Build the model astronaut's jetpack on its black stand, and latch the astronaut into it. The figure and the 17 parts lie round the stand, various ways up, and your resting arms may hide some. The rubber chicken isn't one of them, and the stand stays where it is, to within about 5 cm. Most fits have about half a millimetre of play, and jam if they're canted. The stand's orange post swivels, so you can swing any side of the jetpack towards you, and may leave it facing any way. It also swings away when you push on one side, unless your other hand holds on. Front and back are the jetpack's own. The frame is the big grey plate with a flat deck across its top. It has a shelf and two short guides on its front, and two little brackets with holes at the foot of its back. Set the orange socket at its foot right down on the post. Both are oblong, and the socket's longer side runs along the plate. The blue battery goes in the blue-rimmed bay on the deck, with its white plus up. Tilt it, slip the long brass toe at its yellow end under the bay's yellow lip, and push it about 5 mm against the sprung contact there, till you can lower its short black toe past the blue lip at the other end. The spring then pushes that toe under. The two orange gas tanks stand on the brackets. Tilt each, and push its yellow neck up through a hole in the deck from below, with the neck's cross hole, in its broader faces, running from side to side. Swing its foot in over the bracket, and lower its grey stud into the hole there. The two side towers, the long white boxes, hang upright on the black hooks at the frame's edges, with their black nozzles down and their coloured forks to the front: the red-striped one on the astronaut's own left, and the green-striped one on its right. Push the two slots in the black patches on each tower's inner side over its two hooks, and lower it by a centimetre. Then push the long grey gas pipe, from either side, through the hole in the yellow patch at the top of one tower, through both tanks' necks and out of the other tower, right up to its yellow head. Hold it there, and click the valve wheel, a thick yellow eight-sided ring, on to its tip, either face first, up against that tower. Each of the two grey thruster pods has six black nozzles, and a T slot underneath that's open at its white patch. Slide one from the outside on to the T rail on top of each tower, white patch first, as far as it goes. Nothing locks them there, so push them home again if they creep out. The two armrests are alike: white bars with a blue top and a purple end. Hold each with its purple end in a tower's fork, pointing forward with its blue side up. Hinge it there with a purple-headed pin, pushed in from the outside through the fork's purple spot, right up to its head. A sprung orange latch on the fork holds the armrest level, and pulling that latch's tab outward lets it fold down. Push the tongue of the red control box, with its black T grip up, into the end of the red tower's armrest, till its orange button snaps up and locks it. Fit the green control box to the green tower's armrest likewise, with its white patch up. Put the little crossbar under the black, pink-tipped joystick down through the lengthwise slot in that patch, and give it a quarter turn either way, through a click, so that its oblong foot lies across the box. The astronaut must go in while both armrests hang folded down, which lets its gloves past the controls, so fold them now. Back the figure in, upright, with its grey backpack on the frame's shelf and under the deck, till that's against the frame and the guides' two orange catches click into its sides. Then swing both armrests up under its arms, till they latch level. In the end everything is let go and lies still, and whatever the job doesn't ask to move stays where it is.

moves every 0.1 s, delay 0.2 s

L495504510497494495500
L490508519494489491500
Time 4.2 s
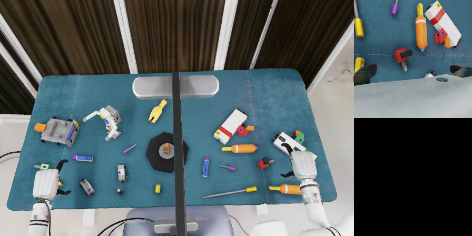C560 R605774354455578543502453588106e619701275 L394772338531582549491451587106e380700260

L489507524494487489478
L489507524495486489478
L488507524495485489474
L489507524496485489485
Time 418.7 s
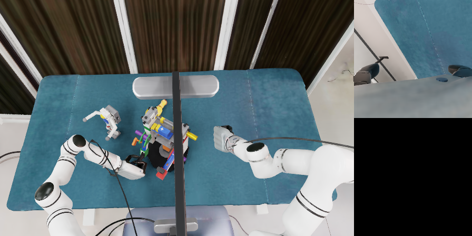C560 R557750364570571513431560541101e585646303 L459793364527558577554557438015e408717305

L498501501498500502491
L498502499
L498501499
L498501499
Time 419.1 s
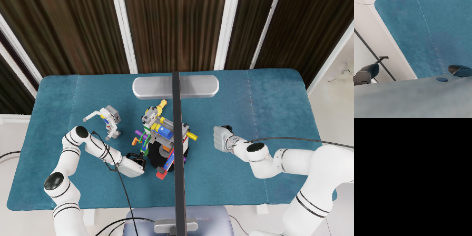C560 R557750364570571513431560541101e585646303 L458792365525564573552555434015e413714310

L498501499
L498501499
L498501500
L497501500
hold
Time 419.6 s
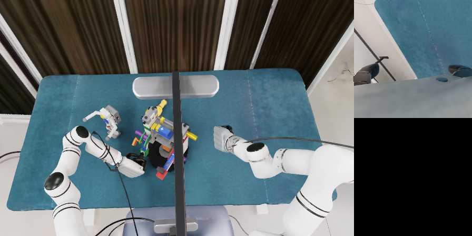C560 R557750364570571513431560541101e585646303 L458792365525564573552555434015e414714310

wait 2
L499500500
L498501501
L499501503
L502501502
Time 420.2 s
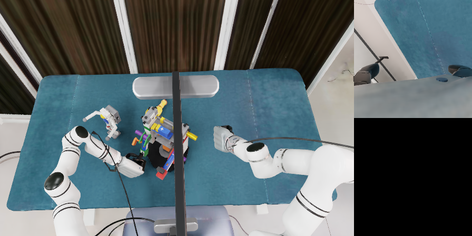C560 R557750364570571513431560541102e585646303 L457792365525564573552555434015e414714310

L504501501
L504500500
L503499501
L502498501
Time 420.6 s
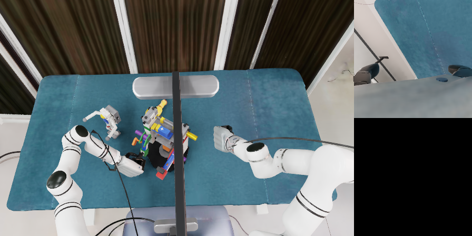C560 R557750364570571513431560541102e585646303 L457793366524564573551555434015e415713311

L501497501
L502497501
L501497502
L501498501
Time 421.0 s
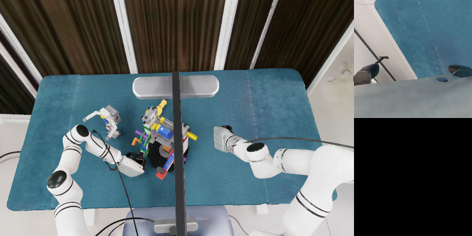C560 R557750364570571513431560541102e585646303 L458792366524565572551555434015e415713311

L501498501
L501499502
L500499502
hold
